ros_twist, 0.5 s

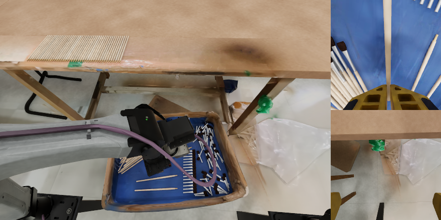R 281 -451 309, 50 -2 -86, -3 -100 1, 94. L 157 52 55, 1 -2 -100, -91 -41 -1, 3. Camera 50 1 547, 52 6 -85, 7 -100 -4

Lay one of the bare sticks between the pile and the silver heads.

right_twist: {linear: {x: 0.000, y: 0.000, z: 0.000}, angular: {x: 0.00, y: 0.00, z: 0.00}}
right_gripper: {position: 0.094}
left_twist: {linear: {x: 0.069, y: -0.075, z: -0.060}, angular: {x: -0.01, y: -0.02, z: 0.61}}
left_gripper: {position: 0.000}
